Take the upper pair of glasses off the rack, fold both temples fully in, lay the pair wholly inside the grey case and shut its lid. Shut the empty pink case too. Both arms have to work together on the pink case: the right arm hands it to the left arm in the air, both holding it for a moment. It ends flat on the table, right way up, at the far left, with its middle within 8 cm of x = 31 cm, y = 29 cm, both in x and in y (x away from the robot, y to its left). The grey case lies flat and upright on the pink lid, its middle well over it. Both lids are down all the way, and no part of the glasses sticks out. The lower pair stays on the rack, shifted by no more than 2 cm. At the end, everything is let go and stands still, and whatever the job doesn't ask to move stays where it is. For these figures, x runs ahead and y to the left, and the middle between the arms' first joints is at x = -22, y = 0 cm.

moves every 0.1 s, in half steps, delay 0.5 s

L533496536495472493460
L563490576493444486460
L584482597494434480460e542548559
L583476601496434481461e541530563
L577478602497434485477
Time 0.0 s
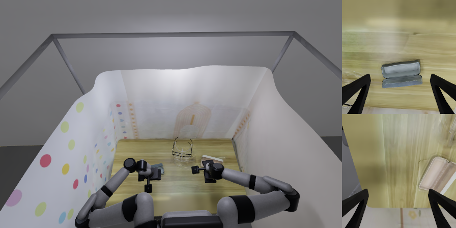C551 R560767342501600501497499600089e616679291 L469768335503600497400503495089e412711274

L579478604498434483491
L586482598496436483500e559524567
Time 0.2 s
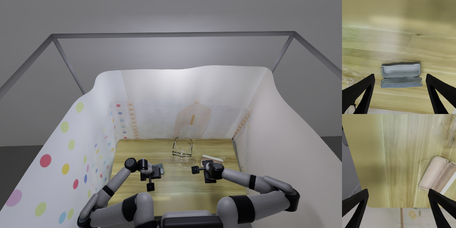C551 R560767342501600501497499600089e616679291 L478769343511599492405508468048e416717279

L584484597494436482500e560506571
L569484594499446487500
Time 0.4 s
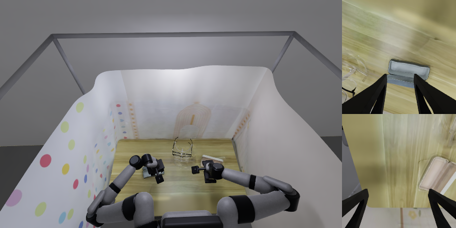C551 R560767342501600501497499600089e616679291 L484769349516598491413510452025e420721283

L558488587500456490500
L554504568500468492500e548492548
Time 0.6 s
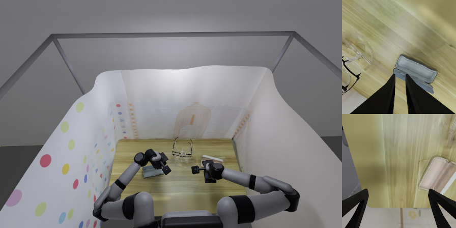C551 R560767342501600501497499600089e616679291 L492767360524597495429514431015e425725289

L550514561500474492500e543486545
L524502538503486497500
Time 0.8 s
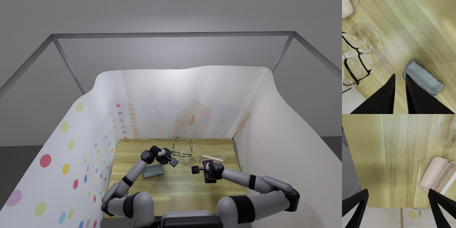C551 R560767342501600501497499600089e616679291 L501769367531595495447513416015e431728295

L505488524504494499500
L498486510
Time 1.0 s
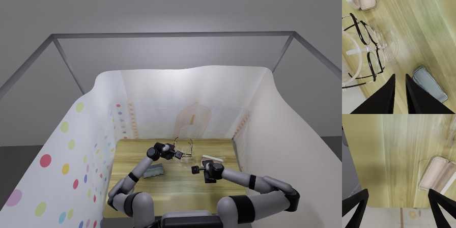C551 R560767342501600501497499600089e616679291 L506767376534594500462514408015e437728300

L494490509
L494492509
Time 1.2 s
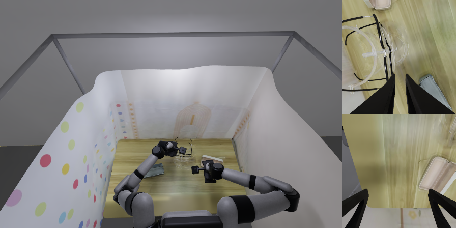C551 R560767342501600501497499600089e616679291 L512771380537593501471512405015e442729304

L494492509
L497492505
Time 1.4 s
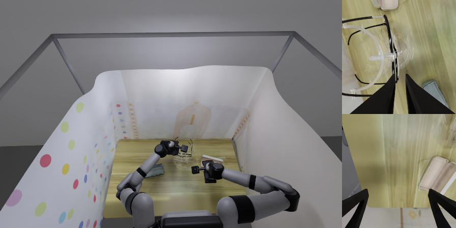C551 R560767342501600501497499600089e616679291 L513771382538593502473513405015e443728305

L497496503
L500496502
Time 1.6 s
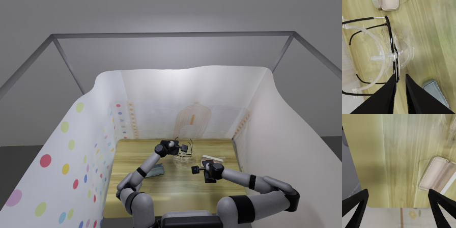C551 R560767342501600501497499600089e616679291 L513771382537593502473513405015e443728305

hold
hold
hold
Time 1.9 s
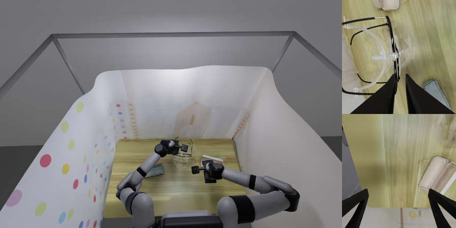C551 R560767342501600501497499600089e616679291 L513770383537593503473514405015e443728306

hold
hold
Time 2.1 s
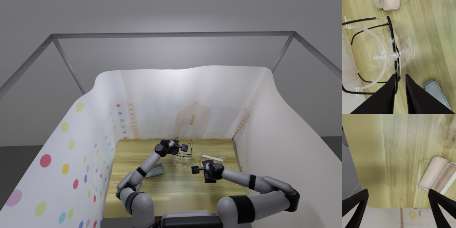C551 R560767342501600501497499600089e616679291 L513770383537593503473514405015e443727306

L503504507
L508506510
L508518510
L507524506e502490509
Re491480504 L503534505e501490506
Re491478504 L504536501
R500494510 L502534500
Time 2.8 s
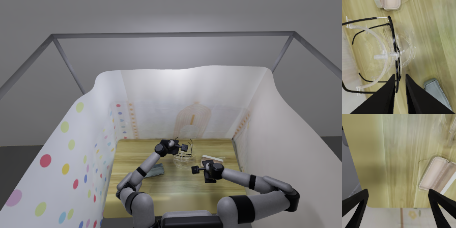C551 R560767342501600501497499600089e616679291 L513770384537593504474514404015e444727306

R496496509 L506530499
R499504496 L509520496
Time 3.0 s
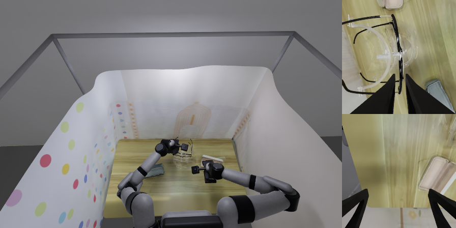C551 R560767342501600501497499600089e616679291 L514772385537593505475516405015e445727307

R499502494 L505514495
R501502496 L505508495498502500485
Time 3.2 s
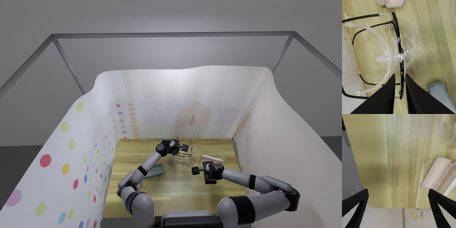C551 R560768340501600499498501600089e616678291 L513775386536593505474515405015e445726307

L503506497498502500485
L503506497500502500495
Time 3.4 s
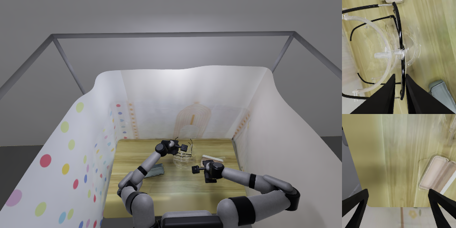C551 R560766342501600501498499600089e615677291 L514777387537593505474516405015e445727307

L501506496498500500495
L501506496498500500495
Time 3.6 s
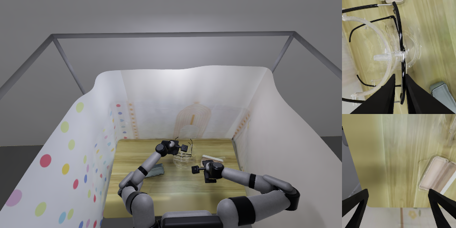C551 R560767341501600501497499600089e615677291 L514778387537593505474515405015e446727307

R489490504495496521460 L501506496
R479480510490492543460 L501506496
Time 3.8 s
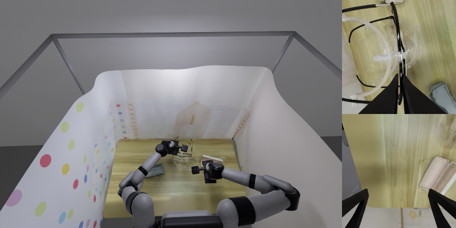C551 R560767341501600501497499600089e615677291 L514778387537593505474515405006e446727307

R492472519491494549460e514466456 L501488496
R500480510487494548460e510474467 L499470496
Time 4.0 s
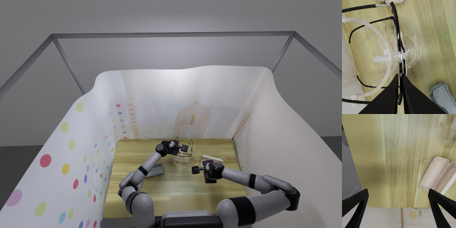C551 R560767341501600501497499600089e615677291 L514778387537593505474516405006e446727307

R492476508487492548461 L500446498e485468511
R488470516491492549476 L502432500e482458514
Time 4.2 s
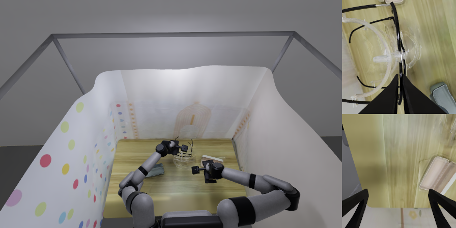C551 R556766341494600498494502600076e616676289 L514778387537593505474516405006e446727307

R488478506486492550500 L499416506506502499495
R487482501484492550500 L500412500509504498495
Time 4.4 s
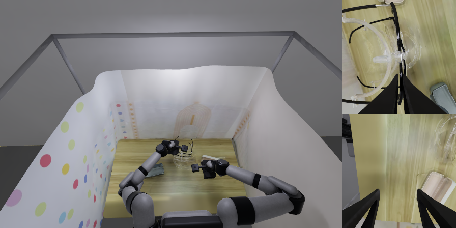C551 R554763343475597494490503599039e617674286 L514778387537593505474516405006e446727307

R486480507484490550500 L493434484524516485495
R484478507484490550500 L485456474539526474495
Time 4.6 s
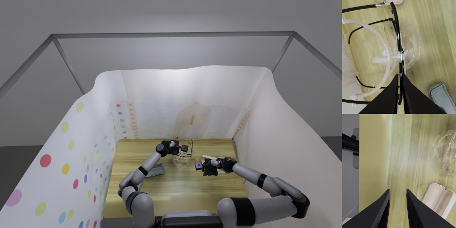C551 R552760345458590491486504599003e618672284 L515776385537593503474513404006e445725308

R478478505486488550500 L476488462544528471495
R476478505486488552500 L474510453539528472495
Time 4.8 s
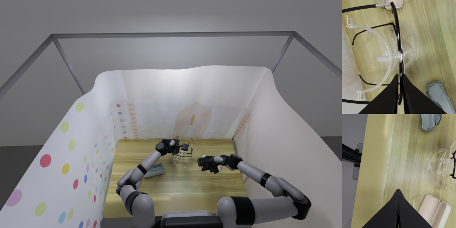C551 R550757346442580486482505598000e619674284 L515768385537593504473515405006e443722309

R474478504486488552500 L480502452542530471495
R471478502488488553500 L480490461544528469495
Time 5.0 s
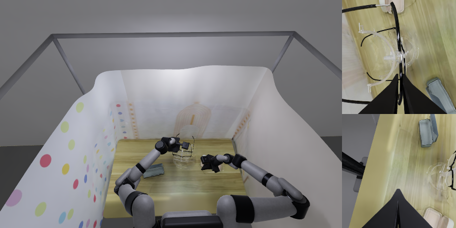C551 R549754347429568480478506597000e619677285 L515759385541590509469524408006e439721306

R457474490489488549500 L483490459544530471495
R448472484490490543500 L485490460546530471495
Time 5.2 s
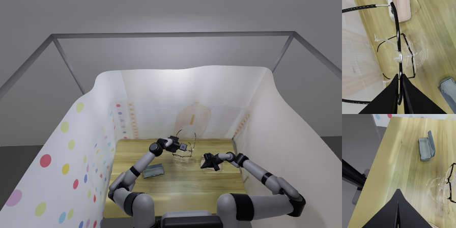C551 R547751348419553475474506596000e619682288 L513757383552583520464543417006e433723299

R441476472494492527500 L483494459546530471495
R440478468497494512500 L478496462544528471495
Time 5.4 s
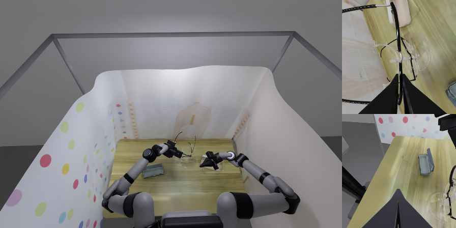C551 R545748349412536470469504595000e618688291 L511758378563573525461558429006e427725291

R439480461 L482492463544528471495
R443482462 L484490463546528471495
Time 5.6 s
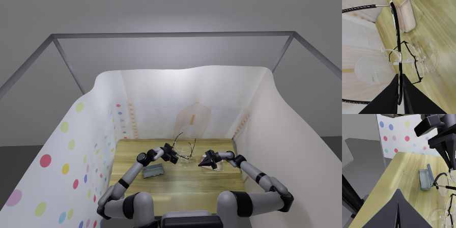C551 R540745349408515465465502594000e617696294 L510755373577557529462577449006e424726285

R468490476 L495490478527518482495
R492498492 L501494496508504494495
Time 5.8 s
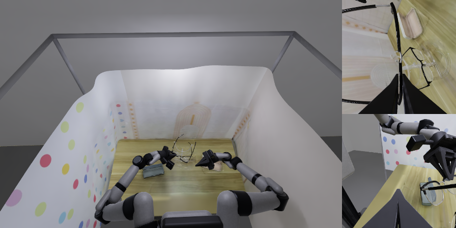C551 R536744347408507463463501593000e616698294 L508755370583547529465586462006e423728282

R504504501 L505488503
R504506501 L503488503
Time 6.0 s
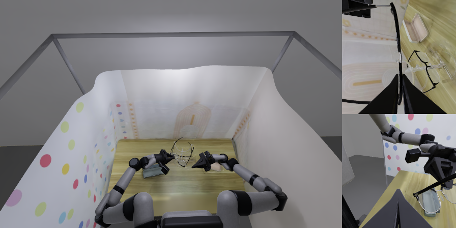C551 R529741343408505462462500592000e616699294 L506755366590534527470593480006e425732279

R504506501 L502488502
R504506499 L501488504
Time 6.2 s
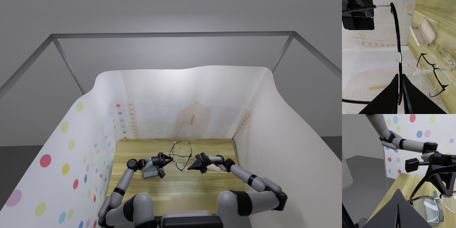C551 R524739340408504460460500592000e616698294 L504755363594525524477597492006e427735278

R504502499 L502492502
L500494502
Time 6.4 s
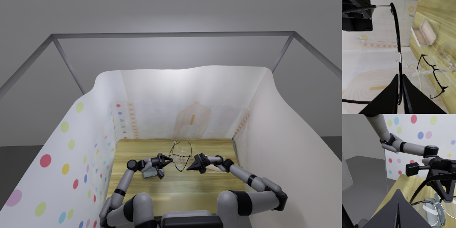C551 R524739340408504461461500592000e616698294 L504756363594524524477597492006e427736278

L500496502
L500496502
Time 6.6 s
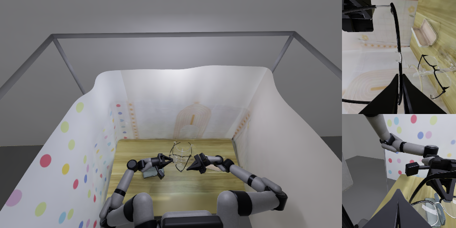C551 R524739340408505461461500592000e616698294 L505755363594524524477597492006e427736278

hold
hold
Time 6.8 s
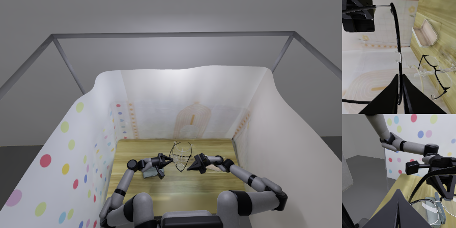C551 R525740340408505461461500592000e616698294 L505755363594524524477597492006e427736278

hold
hold
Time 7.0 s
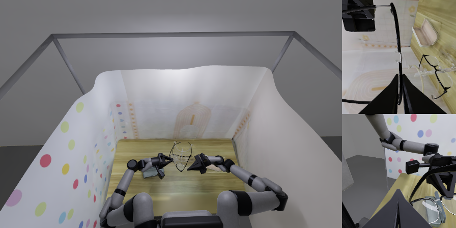C551 R525740340408505461461500592000e616698294 L505755363594524524477597493006e427736278

R470500505
R440500509
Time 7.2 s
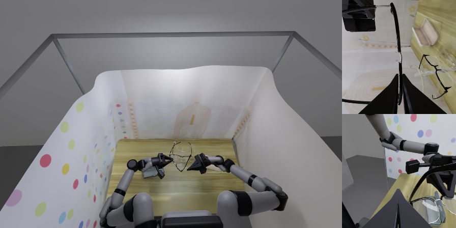C551 R525740340408505461461500592000e616698294 L505754363594524524477597493006e427736278

R429502533
R435510551
R449530552
R455538535
R487512557
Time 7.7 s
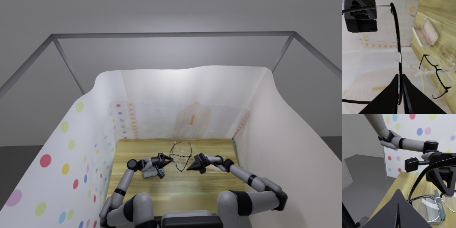C551 R521741341408507462462502592000e615700296 L505754363594524524477597493006e427736278

R517482586
R491464611
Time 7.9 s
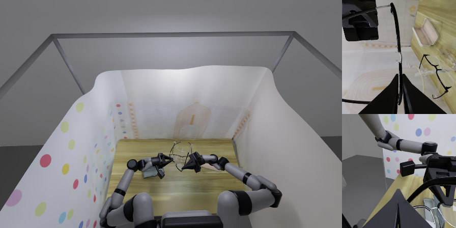C551 R515742346408507462462501592000e611704300 L505754363594524524477597493006e427736278

R449468614
R411470576501496506500
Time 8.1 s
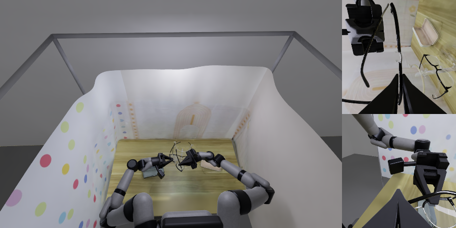C551 R510747352408507462462501592000e606710304 L505754363594524524477597493006e427736278

R400468551501494506500
R438474494
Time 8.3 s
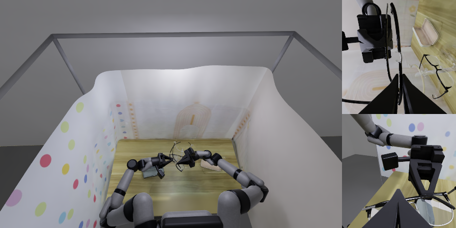C551 R513746362407507463463502593000e603712308 L505754363594524524477597493006e427736278

R475476449
R515500427
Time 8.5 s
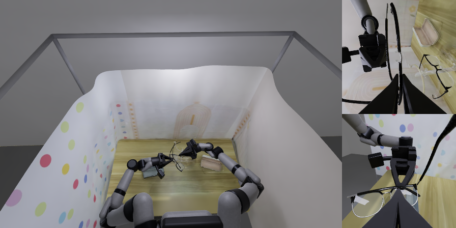C551 R508743373407507464464501593000e594714314 L505754363594524524477597493006e427736278

R542522434
R542544442
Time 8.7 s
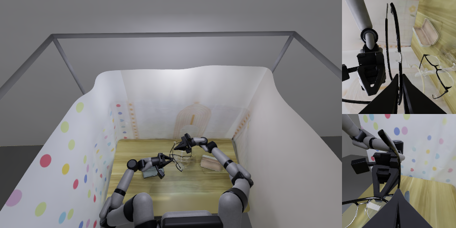C551 R501742377408506462462501593000e589715317 L505754363594524524477597493006e427736278

R528550449
R511530472
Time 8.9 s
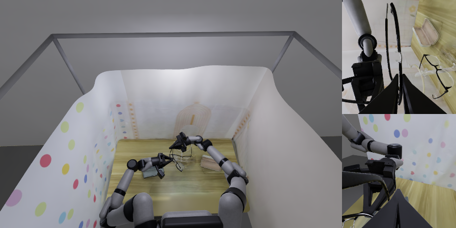C551 R496738371409505460459499591000e590714317 L505754363594524524477597493006e427736278

R499508485
R539494519
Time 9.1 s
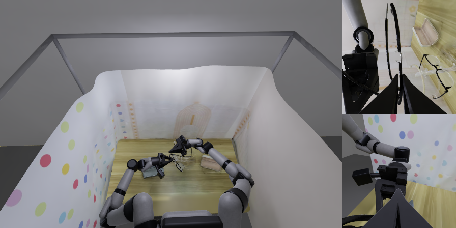C551 R500740365408506460460499592000e596713313 L505754363594524524477597493006e427736278

R579488541502502498500
R608510549503510480540 L466532494487474503495
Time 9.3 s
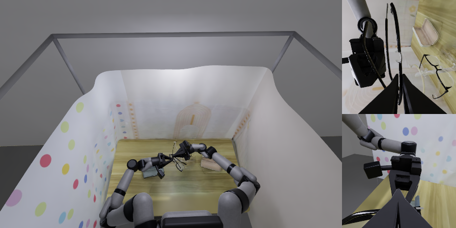C551 R504745360408506461461500592000e599714310 L505754363594524524477597493006e427736278

R610534540503514462540 L431564488475448509495
R606550530504518448540 L413600470464438512495
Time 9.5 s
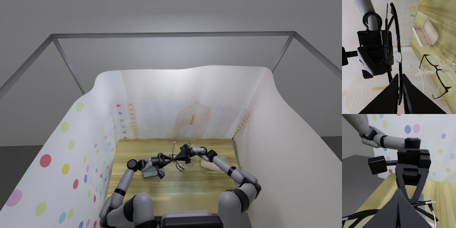C551 R504747358408505461461502592000e600715309 L505754363594524524477597493006e427736278

R602558528505522442540 L419610461460438511495
R601560523504522439540 L425600460463438508495
